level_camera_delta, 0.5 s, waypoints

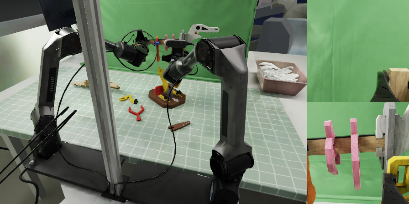R 125 279 854, 25 -6 97, 97 -4 -26, 25. L -53 266 966, 2 3 100, -9 -100 3, 24. Camera 531, 0 54 84, 100 0 0

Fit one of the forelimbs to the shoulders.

R498509503498500499475 L500500500500500500476
